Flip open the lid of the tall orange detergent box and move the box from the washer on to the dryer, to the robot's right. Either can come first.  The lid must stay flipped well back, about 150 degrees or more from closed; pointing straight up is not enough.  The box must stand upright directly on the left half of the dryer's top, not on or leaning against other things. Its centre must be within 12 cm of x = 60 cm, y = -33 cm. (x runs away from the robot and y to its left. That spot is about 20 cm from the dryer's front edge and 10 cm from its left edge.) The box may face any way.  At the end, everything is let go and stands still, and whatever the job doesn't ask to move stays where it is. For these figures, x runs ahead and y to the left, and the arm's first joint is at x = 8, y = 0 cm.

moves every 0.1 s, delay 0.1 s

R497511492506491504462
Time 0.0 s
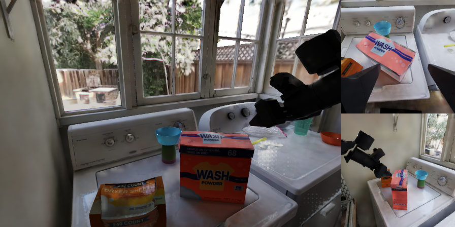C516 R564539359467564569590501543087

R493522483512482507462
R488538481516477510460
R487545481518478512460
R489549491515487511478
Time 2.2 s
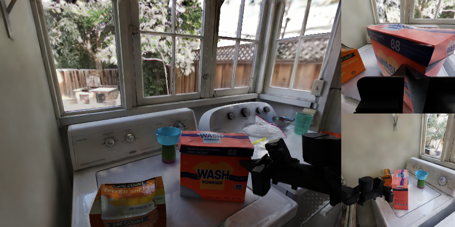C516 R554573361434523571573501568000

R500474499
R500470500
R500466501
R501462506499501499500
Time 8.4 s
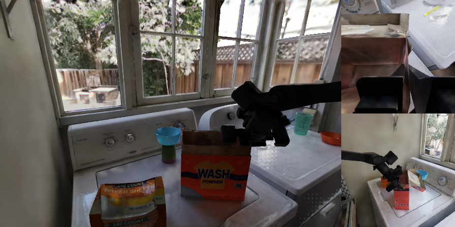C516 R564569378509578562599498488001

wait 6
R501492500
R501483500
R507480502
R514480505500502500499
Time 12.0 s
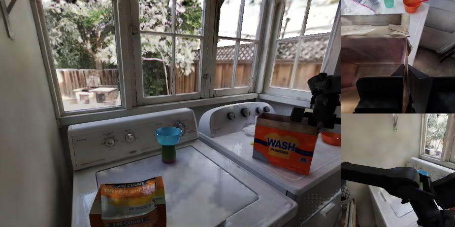C516 R651567407543579544573498432001

R500508500
R499504500
R500503499
R500504499
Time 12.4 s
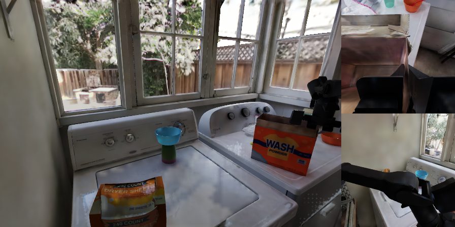C516 R651569407543578545573499432001

R499503499
R499504500
R499502500
R499502500
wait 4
R500501499500501500523
R500501500500501500523
R501501500500501500519
R501496501
R501495500
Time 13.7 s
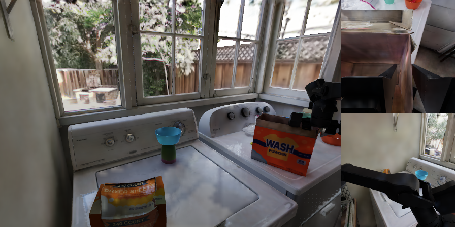C516 R651571407543579543574497432025

R501497500
R497488496500500500509
R492481492500500500509
R488469487501500499517
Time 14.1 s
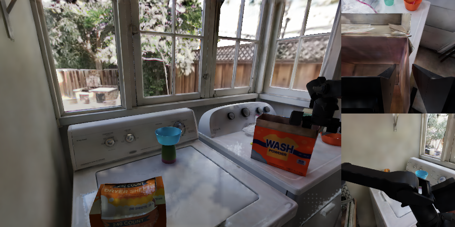C516 R650568406543579544573498432032

R485464485502500499511
R485459483503500497528
R484458483504500496520
R487467486503500497529
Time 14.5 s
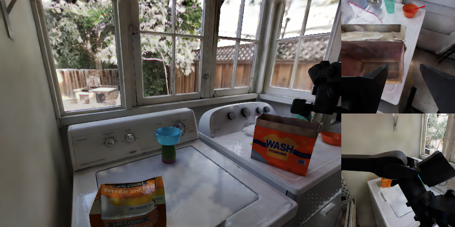C516 R645553400545576546573498432064

R490475489502500499516
R495488494501500500508
R499496498
hold
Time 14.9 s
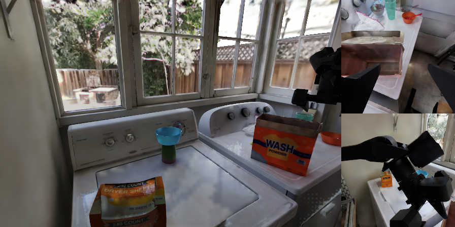C516 R641544396546574548573498432086

hold
hold
hold
hold
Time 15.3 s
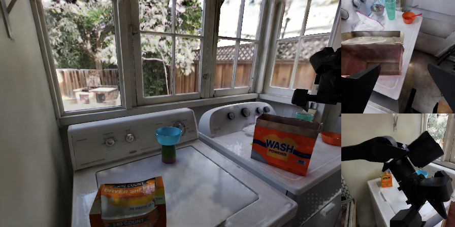C516 R641544397546574548573498432085

hold
hold
hold
hold
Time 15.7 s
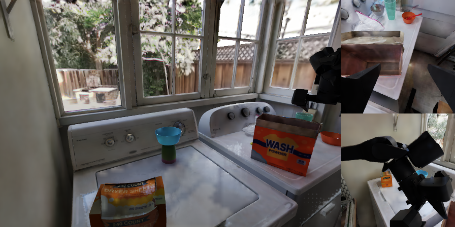C516 R641545397546574548573498432085

hold
hold
hold
hold
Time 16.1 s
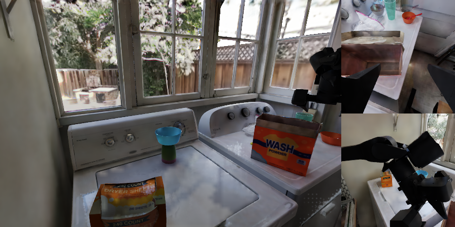C516 R641545397546574548573498432085

done
